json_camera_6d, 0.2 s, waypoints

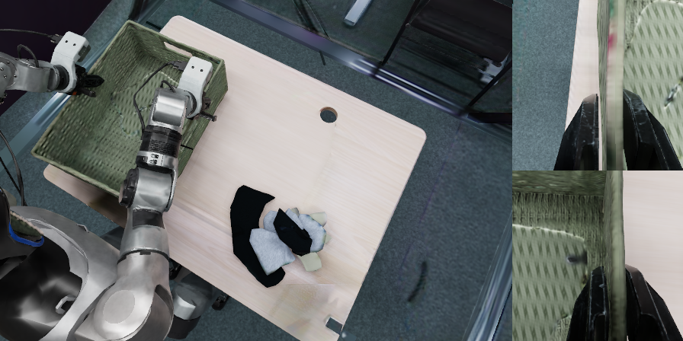R -117 -158 746, 23 -23 95, 92 38 -13, 9. L -373 -211 754, 24 -21 95, 91 40 -14, 11. Camera 762, 0 -33 -94
{"right": {"position": [-0.117, -0.158, 0.746], "rotation": [0.328, -0.898, -0.292, 0.917, 0.377, -0.130], "gripper": 0.009}, "left": {"position": [-0.373, -0.211, 0.754], "rotation": [0.345, -0.893, -0.289, 0.908, 0.396, -0.139], "gripper": 0.011}}

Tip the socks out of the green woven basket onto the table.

{"right": {"position": [-0.123, -0.162, 0.749], "rotation": [0.309, -0.900, -0.309, 0.924, 0.361, -0.127], "gripper": 0.000}, "left": {"position": [-0.377, -0.211, 0.765], "rotation": [0.330, -0.897, -0.294, 0.915, 0.381, -0.135], "gripper": 0.000}}
